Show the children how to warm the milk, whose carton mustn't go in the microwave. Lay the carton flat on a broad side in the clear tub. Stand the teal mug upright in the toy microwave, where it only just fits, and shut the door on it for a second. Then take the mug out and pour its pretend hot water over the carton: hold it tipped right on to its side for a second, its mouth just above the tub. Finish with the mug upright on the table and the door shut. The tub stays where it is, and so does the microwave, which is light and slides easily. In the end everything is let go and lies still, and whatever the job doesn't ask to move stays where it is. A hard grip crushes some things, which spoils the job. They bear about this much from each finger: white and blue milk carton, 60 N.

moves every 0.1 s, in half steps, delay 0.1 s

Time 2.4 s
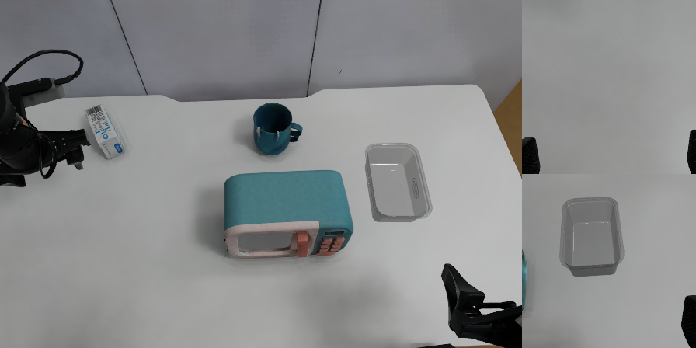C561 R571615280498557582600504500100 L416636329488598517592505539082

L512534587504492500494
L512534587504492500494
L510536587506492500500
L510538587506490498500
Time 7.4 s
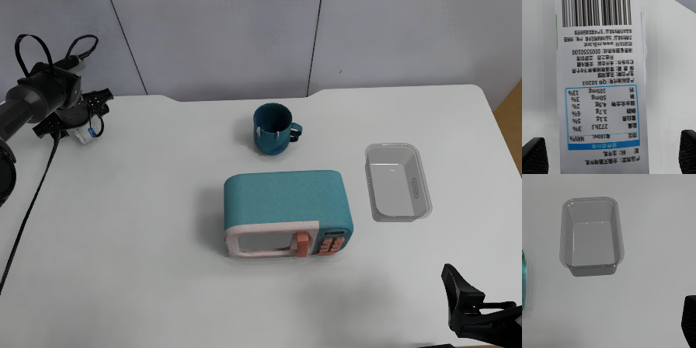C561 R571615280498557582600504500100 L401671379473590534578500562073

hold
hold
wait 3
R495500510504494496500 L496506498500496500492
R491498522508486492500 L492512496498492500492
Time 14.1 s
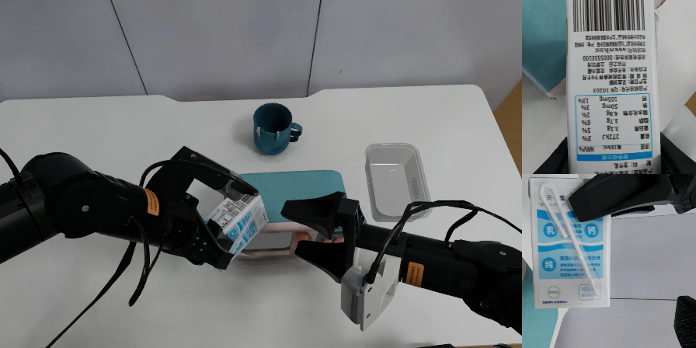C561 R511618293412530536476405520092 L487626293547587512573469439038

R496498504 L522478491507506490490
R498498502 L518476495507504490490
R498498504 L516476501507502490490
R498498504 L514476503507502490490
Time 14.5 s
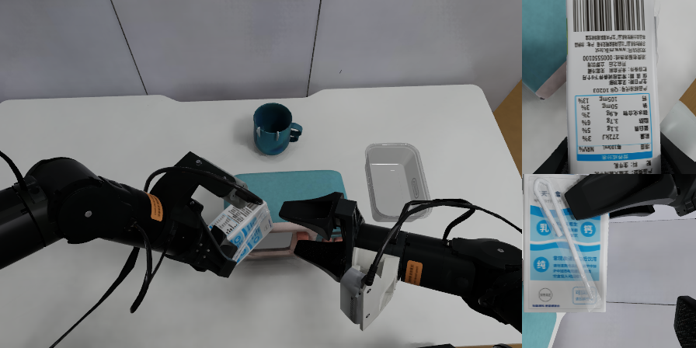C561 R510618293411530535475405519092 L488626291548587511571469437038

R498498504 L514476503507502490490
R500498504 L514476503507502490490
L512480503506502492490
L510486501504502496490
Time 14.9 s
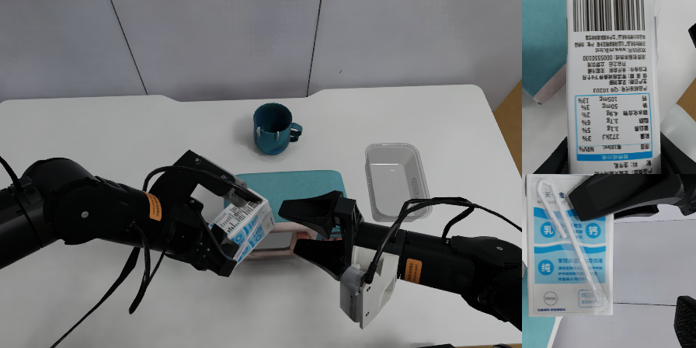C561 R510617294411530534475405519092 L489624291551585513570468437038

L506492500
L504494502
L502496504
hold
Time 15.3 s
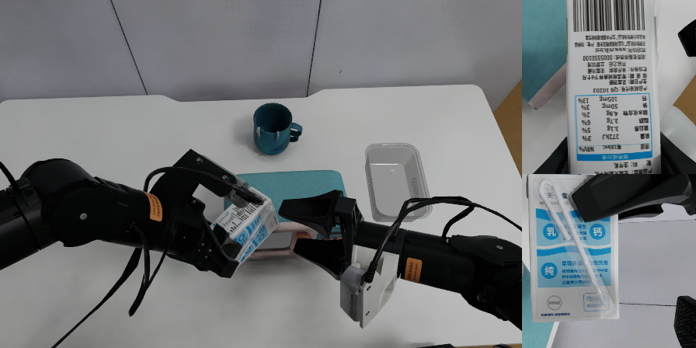C561 R510617294411530534475405519092 L490624291551585513570468436038

hold
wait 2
R484508501496500500492
R470518502494500500492
R460522506494502500492
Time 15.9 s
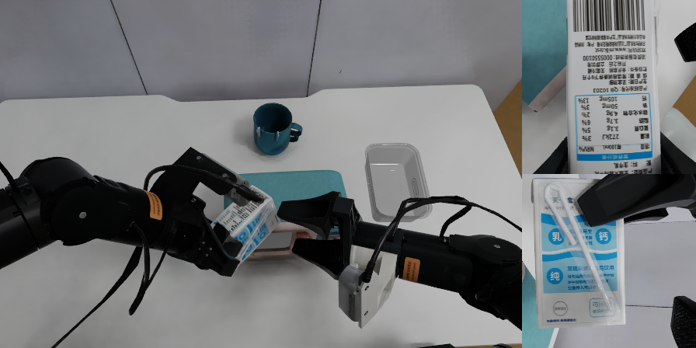C561 R508619293410531532474405520085 L490623291552585513570468436038

R463520512496504502495
R467516514
R473514513
R482508509
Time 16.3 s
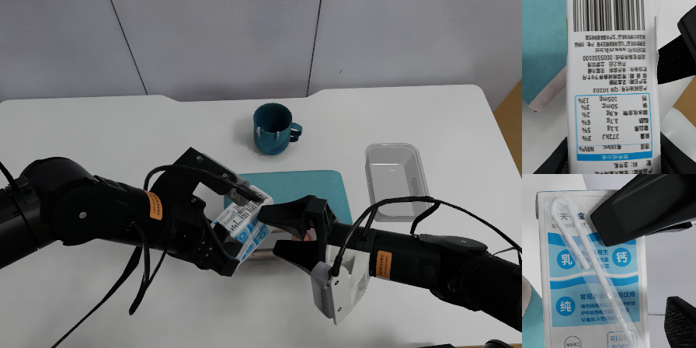C561 R503622295411532532475406522080 L490623292552585513570468436038

R486506507
R486506507
R486506507
R486506507
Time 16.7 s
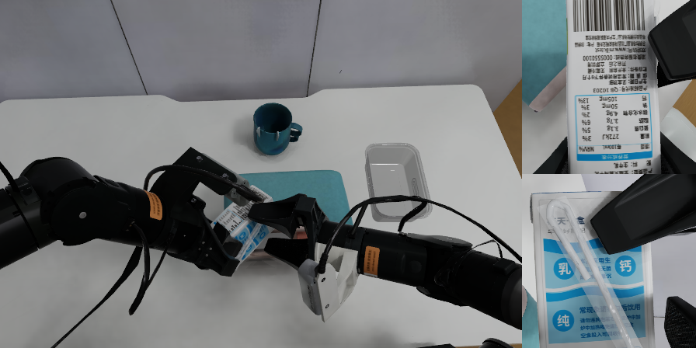C561 R500623296411531532475406522080 L490623292552585514570468436038

R484506507
R488504505
R494502504498502498492
R498502502498502498492
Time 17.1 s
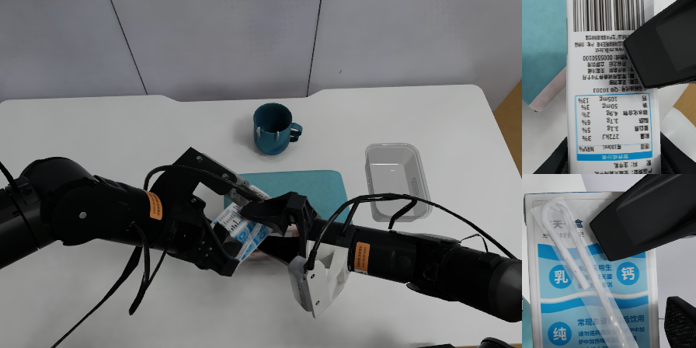C561 R498624297411531533475406522077 L490623292552585514570468436038

R500502500498502500485
R500502498498500500485
R500502498498500500485
R500502498498500500485
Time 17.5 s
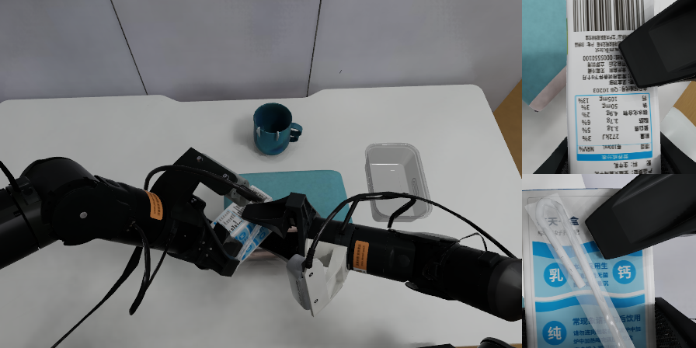C561 R497624297411532533475406522062 L490623292551585513570468436038

R500502498498500500485
R500502498498500500492
R500502498498500500492
R500502498498500500492
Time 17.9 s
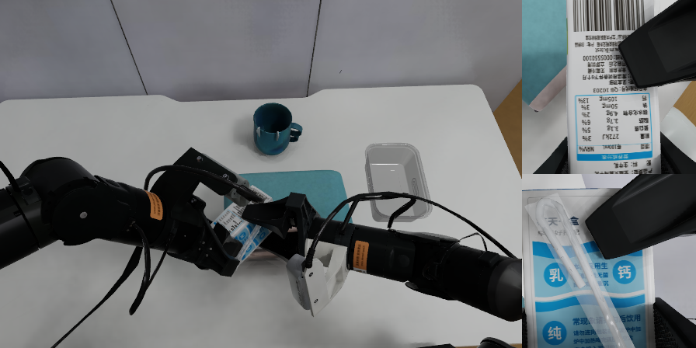C561 R497624297411532533475406522061 L490623292551585513570468436038

hold
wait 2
L500500500500500500523
L500500500500500500523
L498502500500500500514
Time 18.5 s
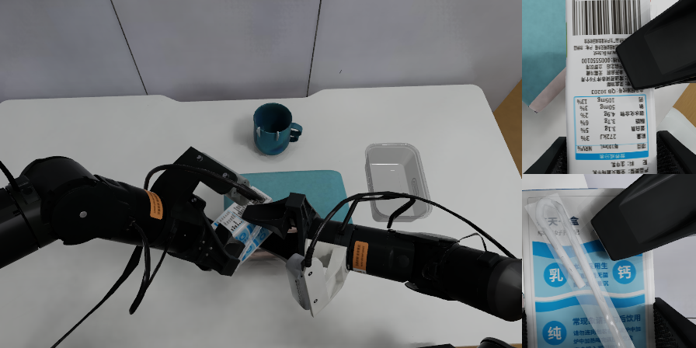C561 R498626297412534533473407525061 L491622292552584514569468436059

R496488498506498504490 L496506496
R494484498506498504490 L496508494
R496486500506498504490 L496508496
R496486502 L496508496
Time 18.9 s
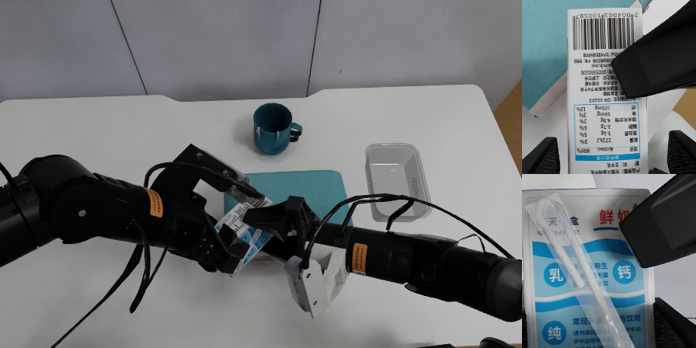C561 R498626296412535532472407524060 L491622292552584514569468436060

R498488502 L496506496
R500490502 L496506496
R500492502 L486486493
R500494502 L476468493
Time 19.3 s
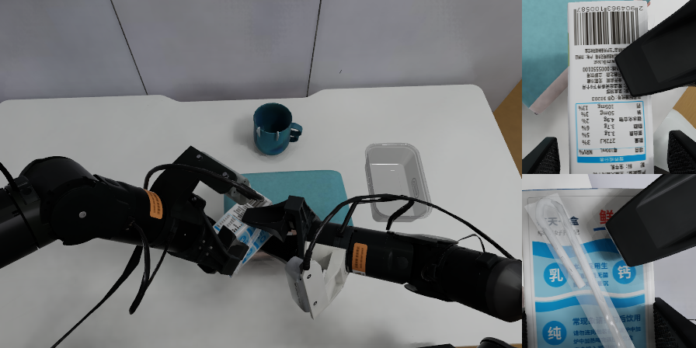C561 R498625297412533532473407523060 L490622292552584514569468436060

R522490497500502502490 L470456490
R542484492 L470450492
R551488513490516503490 L476460495
R548500535480526503490 L480470495
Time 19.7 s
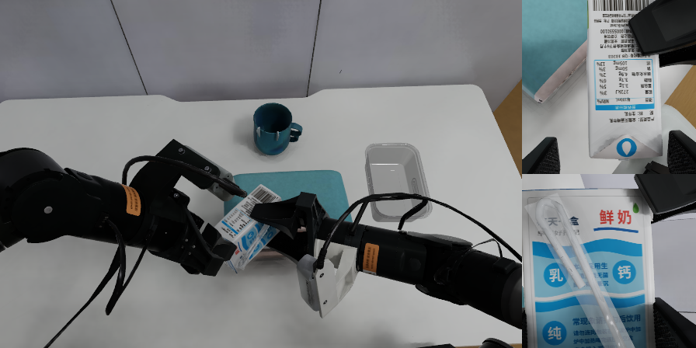C561 R502622297412531535477406523060 L486615290553584514569467435060

R547506557474536505490 L486480497
R548508571472542507490 L488482497
R550506575474544507490 L494488500500498502500
R552498579474546509490 L498492502500496502500
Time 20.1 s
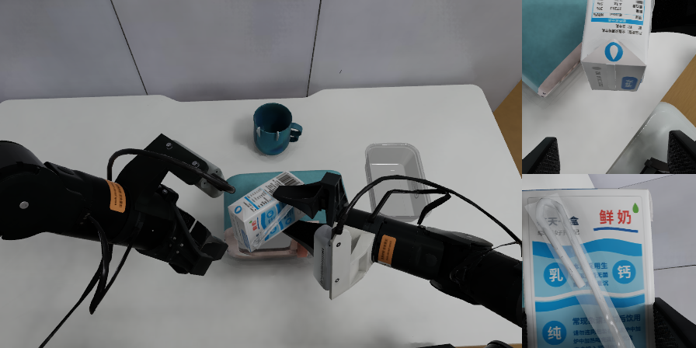C561 R509622306419533548487409540060 L484613289552584513569468435060

R552496575473546511490 L504500504500492504500
R554496571473546511490 L510506507500490506500
R557496565473546511490 L522514505500490506500
R559496563473546511490 L530522506500488506500
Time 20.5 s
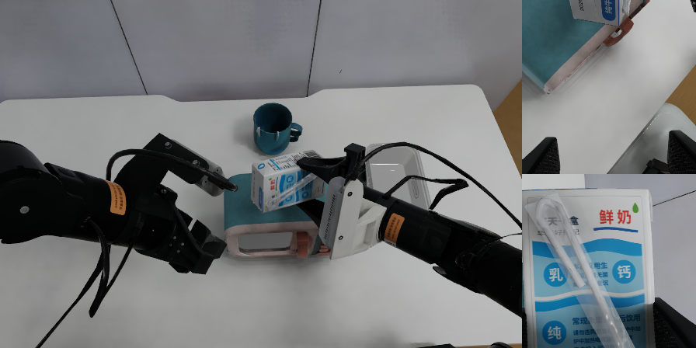C561 R517622317430536561503416554060 L484614290549586516573470438060

R561498559475546511490 L538528504502486506500
R561500557475546513490 L540532502502486506500
R563504553473546513490 L540536504502484506495
R564508549473546513490 L538540506502484506495
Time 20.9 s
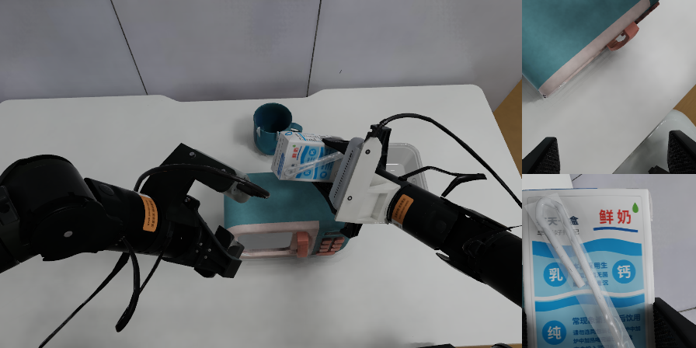C561 R526622325444541572523425561060 L490619290545587520578473443058

R564514545473546513490 L538544510504484506495
R562518543473544511490 L535544512504484508500
R562524539471544511490 L535546512504484508500
R560530537469544512490 L538544510504482508500
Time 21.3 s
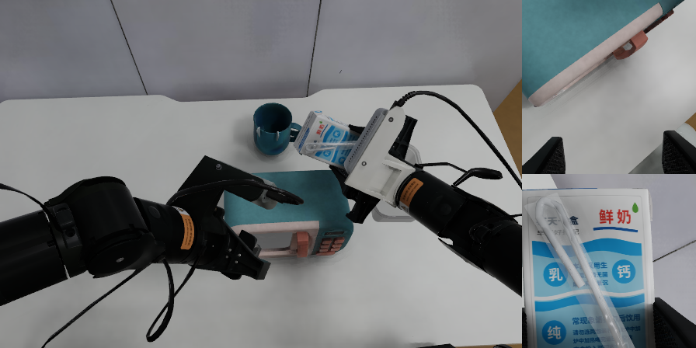C561 R535623331458548577543435563060 L495626291538589525584478450054

R560534531469544512490 L542540506504482508500
R559536527469542512490 L544536502504484506500
R555538521469542512490 L544536496504484504495
R553538517467542512490 L544536492504484504495
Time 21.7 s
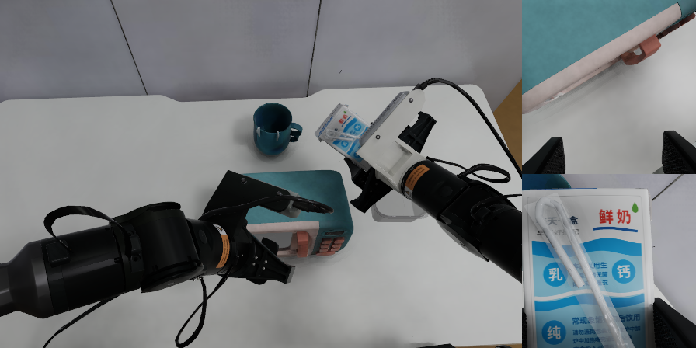C561 R542627335470556577560448561060 L500632291532590529589483457052

R552540511467540512490 L546538492506484504500
R550542507467540512490 L546540492506484502500
R548544504467540512490 L544542498508482502500
R548544502467540512490 L544544502510482503500
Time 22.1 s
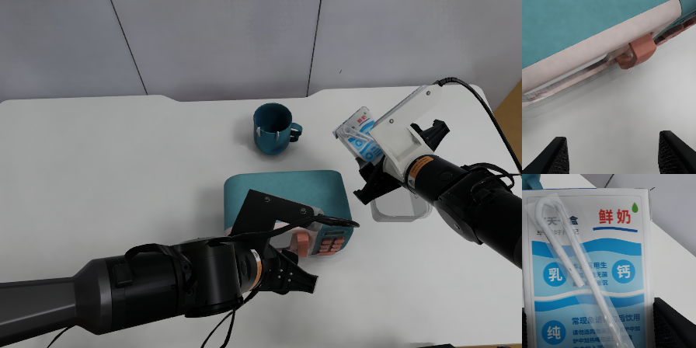C561 R550634337483568571578465552060 L507640290525590534593487466049

R548546500467540512490 L544544508510482503495
R548546498467540512490 L543544512512484503495
R548546496467540512490 L545544512512482505500
R548546494467540512490 L546544510512482507500
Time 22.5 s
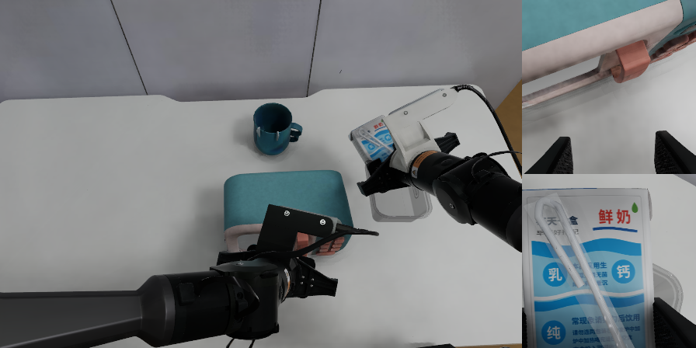C561 R556640337491577563589478539060 L513647291521589541596490473045

R548546494467540512490 L538540508510482507500
R546544494467538510490 L528534507510484507500
R534534494476526507490 L516522507508488504500
R530530492478524505490 L508510504506492502500
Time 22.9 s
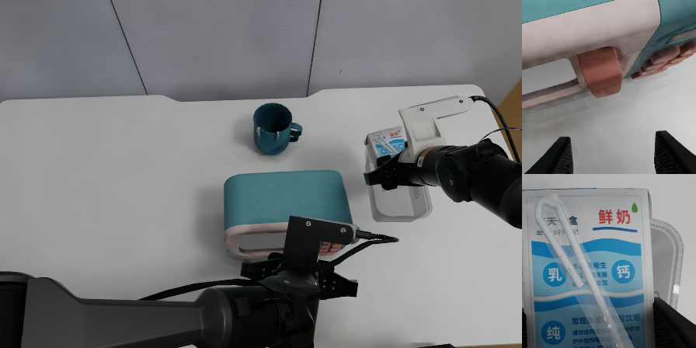C561 R563646336497586551598491520060 L519655292515587547598494481045

R528528491480522505490 L502502502
R528528491480522505490
R525524489482518503490
R521522489482516503490
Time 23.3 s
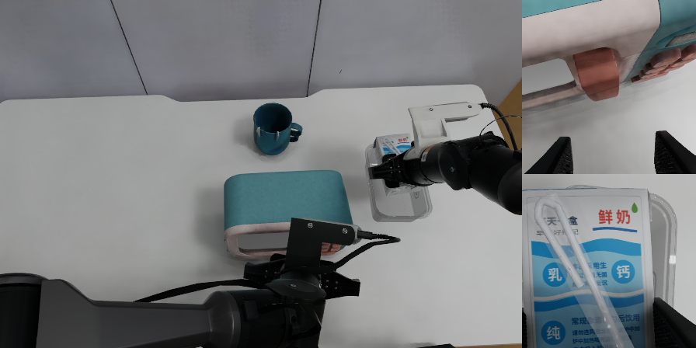C561 R566649336499590545599496510060 L520655293514587547598493483045

R521522489484514503490
R523522489484514503490
R523522489484514501490
R517518489486510499490
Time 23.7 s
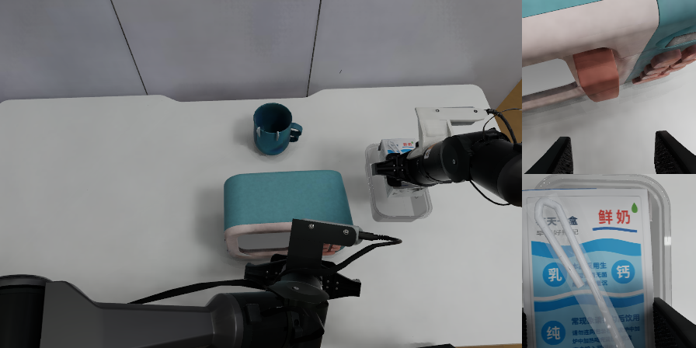C561 R568652336499592540600500502060 L520655293513587548598494483045

R513514491488506499490
R511510491490502497490
R511508491492500498490
R509508490492500498490
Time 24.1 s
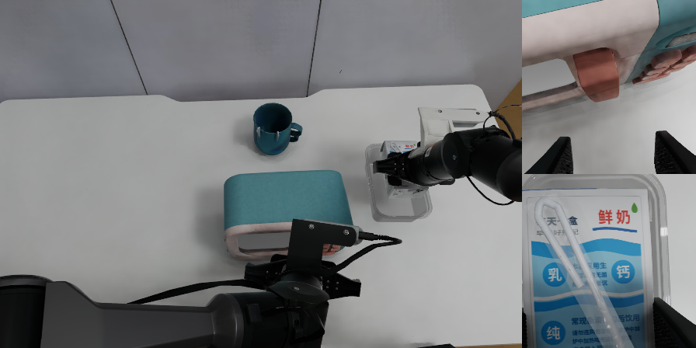C561 R568652336499592538600501499060 L520655293513587548598494483045

R509510490492500496490
R509508490494500498490
R506504494
R504502498
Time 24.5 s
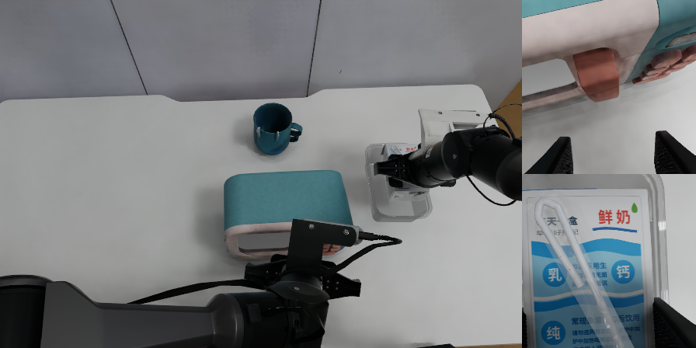C561 R569653335500593536600500498060 L520655293513587548598494483045

hold
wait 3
R500512500 L502504508500494500495
R500526498 L503506514500486500495
R500546498 L503510524498476500494
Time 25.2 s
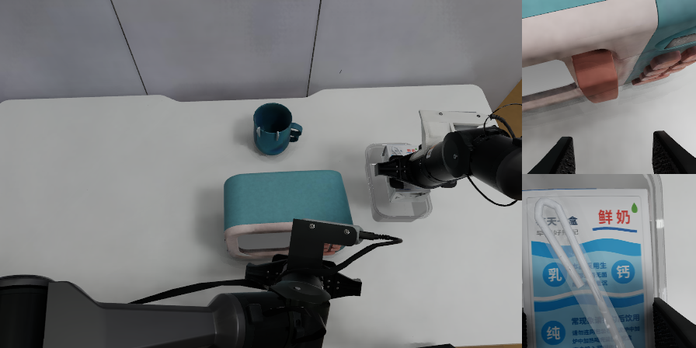C561 R569654335500594535600500499060 L520655293512586549599494485041

R500560496 L500514530498470500500
R500564496 L496514534498472500500
R500556496 L492514530498478500500
R500546498 L491512524498482500500
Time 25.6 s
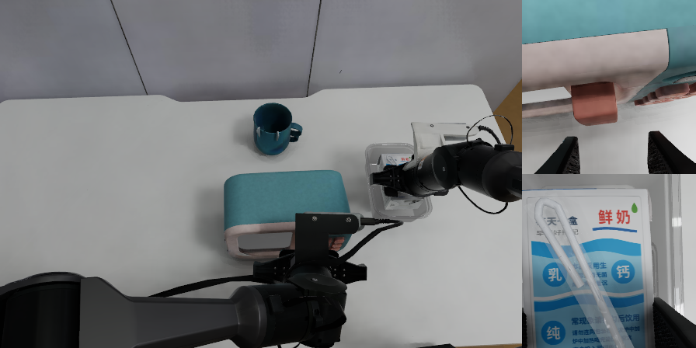C561 R569664335500594535600500499060 L521657298506586551600494498037

R500536498 L491510520498486500500
R498532496 L493506518498490500500
R498526494 L493506516498492500500
R498524492 L493506514498492500500
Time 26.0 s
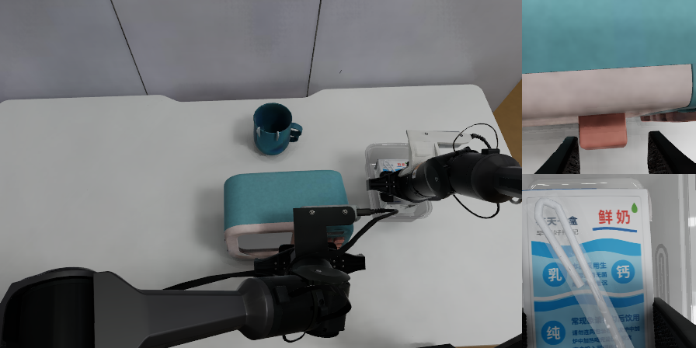C561 R570669335501593536600499499060 L521658301503586551600494503037

R498520492 L493506510496494500500
R498520492 L494504506
R498520492 L494502506
R498520492 L494502504
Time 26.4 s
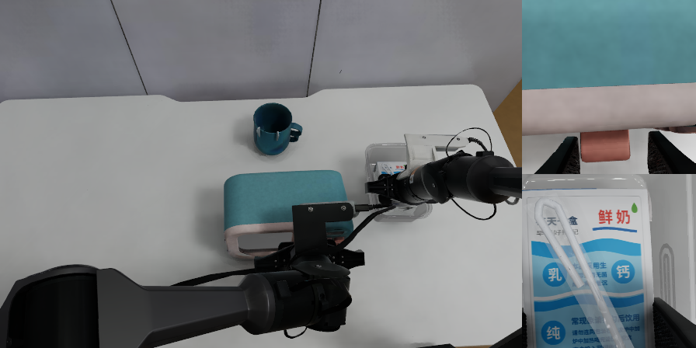C561 R570671335501593536600499499060 L521659301503586551600494505037

R498514492 L494502504
R497510490 L496502504
R497508490
R497508490
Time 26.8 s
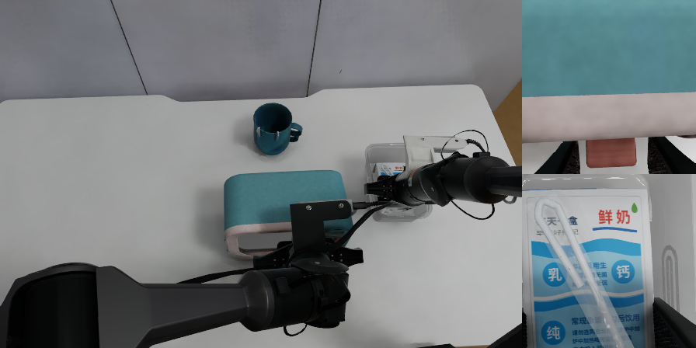C561 R570672336501593536600499499060 L520659302502587550600494506037

R497508490
R497508490
R499506490
R499506490
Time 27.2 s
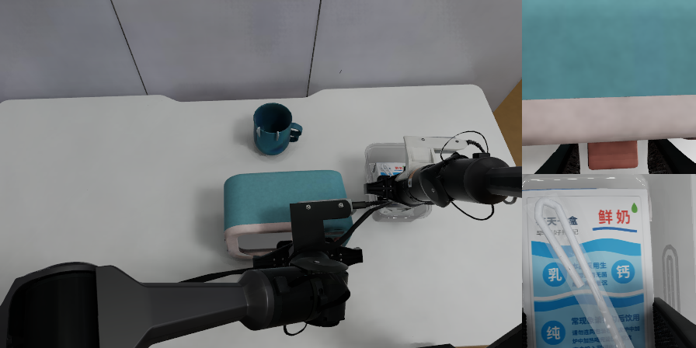C561 R570672336501593537600500498060 L520659302502587550600494506037

R501506490
R501506490
R500504492
R500504492
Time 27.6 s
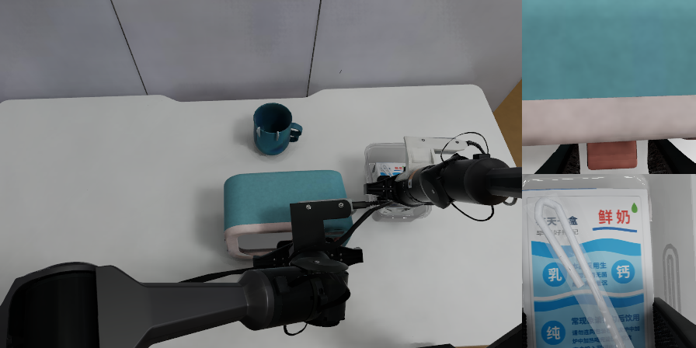C561 R569672336500593537600501498060 L520659302502587550600494506037

R500504492
R502504492
R502504494
R502504494
R500502494
R500502494
R500502496
R502502498
hold
R500502498498498500514 L500500500500500500495
R500502498500498500508 L500500500500500500495
L500500500500500500495
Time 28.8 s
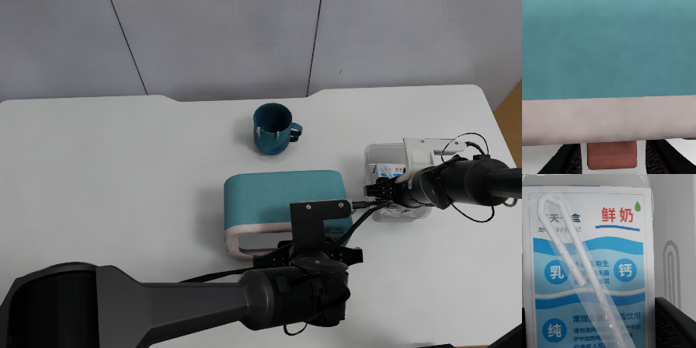C561 R569673334500593536600500500068 L520659302502587550600494506033

R500498506 L500500500502500500495
R500498506 L500500500500500500495
R500498504 L500500500500500500495
R500498504 L500500500502500500495
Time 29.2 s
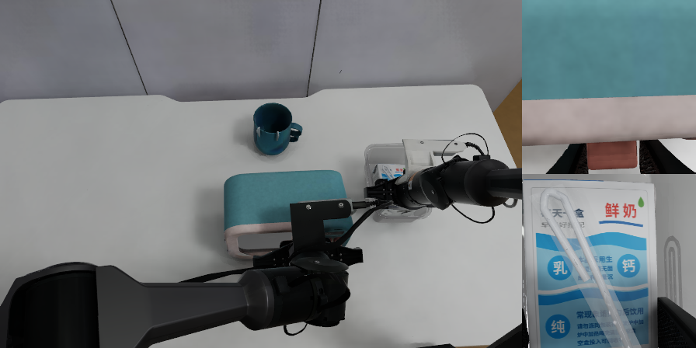C561 R569673334500593536600500500068 L520659302502587550600494506026

R500498504 L500500500500500500495
R500498504 L500500500500500500495
R500498504 L500500500500500500495
R500498504 L500500500500500500495
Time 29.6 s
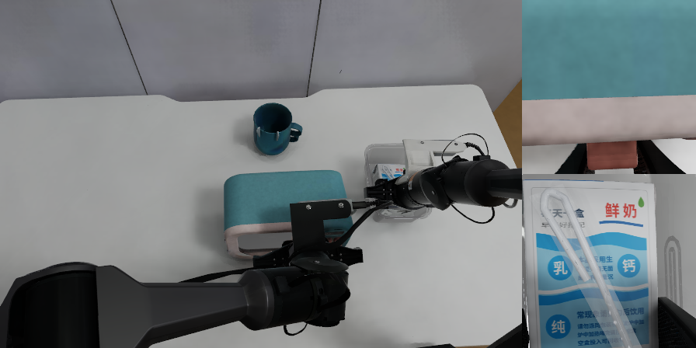C561 R569673334500593536600500500068 L520659302502587550600494506020

R500498504 L500500500500500500495
L500500500500500500495
L500500498500500500495
L500500500500500500509
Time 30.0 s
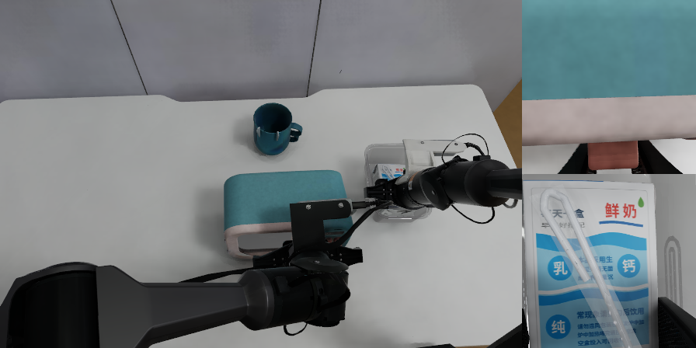C561 R569673334500593536600500500068 L520659302502587550600494506019

hold
R500480502 L499500488500510500500
R500460502 L497500476502520500500
R497434512504498498500 L494500462502534500500
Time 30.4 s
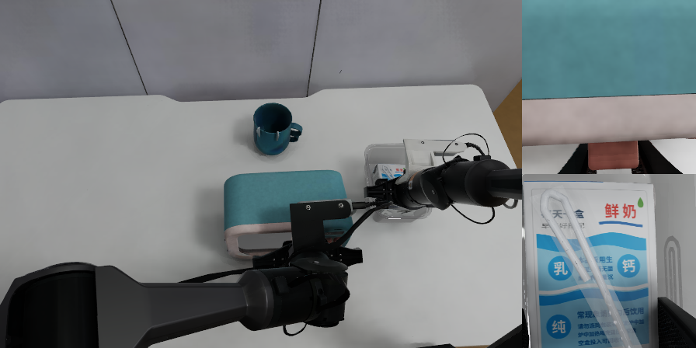C561 R569671334500593536600500499068 L520659301504587550600494503019

R495418524508496496500 L491500449502542502500
R485424551520488495500 L487500447500546502500
R478438571528480493500 L485500449500546502500
R479458561524482495500 L488500463500534500500
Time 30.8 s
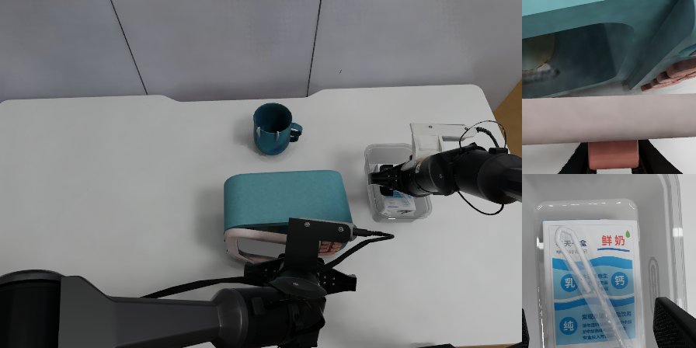C561 R569662338500591541600500500068 L519659294514587548598494483019

R474468571528478495495 L484500463502534500500
R470478579530474496495 L480500459502538500500
R473482567524478495500 L484500467502532502500
R464486568526472497500 L480500465502534502500
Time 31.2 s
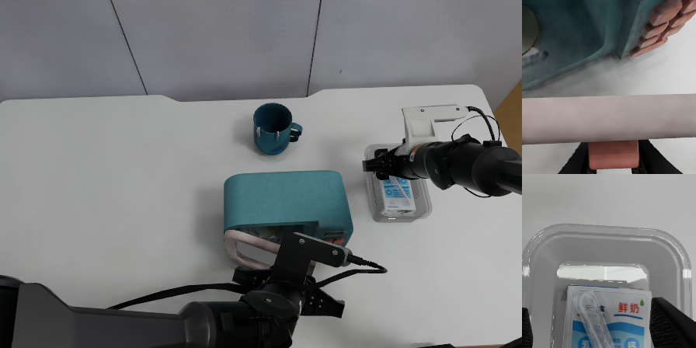C561 R566659349496584554599497512063 L516659287524587544593494463019

R458490574528468499500 L476500461502540500500
R448494575530460504495 L468500456502548500500
R442494573530458506495 L466498456500550500500
R441494561526456507495 L462498458500550500500
